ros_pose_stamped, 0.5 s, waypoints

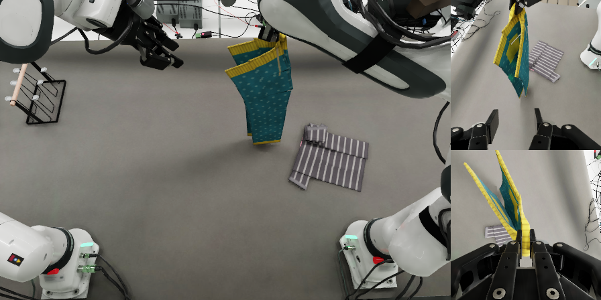R 417 -140 579, 22 -16 -96, 86 -44 27, 12. L 361 87 581, 13 -60 -79, -98 -22 0, 48. Camera -66 -7 1043, 39 -2 -92, -3 -100 1
right_pose: {position: {x: 0.4172, y: -0.1397, z: 0.5793}, orientation: {x: 0.846, y: 0.514, z: 0.054, w: 0.129}}
right_gripper: {position: 0.0119}
left_pose: {position: {x: 0.3613, y: 0.0874, z: 0.5810}, orientation: {x: 0.738, y: -0.591, z: 0.254, w: 0.204}}
left_gripper: {position: 0.0481}

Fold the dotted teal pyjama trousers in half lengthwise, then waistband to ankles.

right_pose: {position: {x: 0.4173, y: -0.1395, z: 0.5793}, orientation: {x: 0.846, y: 0.515, z: 0.054, w: 0.128}}
right_gripper: {position: 0.0002}
left_gripper: {position: 0.0476}
